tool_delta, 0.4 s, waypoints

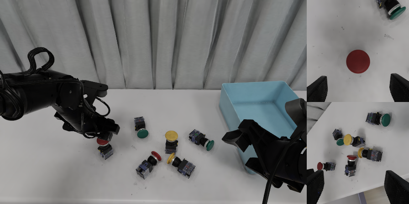R 170 353 260, -39 64 66, 66 69 -29, 71. L -154 441 383, 9 94 33, 95 1 -30, 71. Camera 569, 0 66 75, 100 1 0

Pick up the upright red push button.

R500500500500500500499 L500499561500501499499
